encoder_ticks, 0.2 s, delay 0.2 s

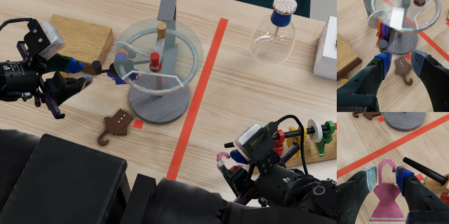R joints 8 64 -57 100 35 15 0, 219 -94 128, 38 69 -61, 87 -50 -2, 22. L joints 4 -75 37 102 -55 -15 -5, 273 179 187, 62 -58 -53, -66 -75 5, 26. Camera -49 -77 800, 43 14 -89, 31 -95 0
2140,2771,1395,3188,2452,2216,2046,22,2092,1195,2463,3204,1427,1877,1991,26

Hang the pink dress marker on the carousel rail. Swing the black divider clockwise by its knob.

2133,2724,1394,3226,2427,2192,2085,0,2210,1175,2495,3282,1391,2014,1883,27
